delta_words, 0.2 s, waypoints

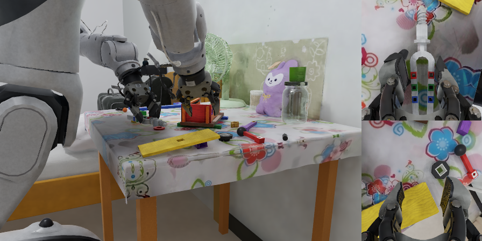R 58 123 720, 25 78 57, 97 -20 -15, 59. L -93 157 801, 42 74 -52, -78 0 -62, 39. Camera 207, 0 20 98, 100 0 0

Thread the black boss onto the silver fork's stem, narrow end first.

R right 12 down 16 away 4 tipaway 2 cw 20 tipleft 3 open 1 L right 2 up 3 tipaway 0 close 11
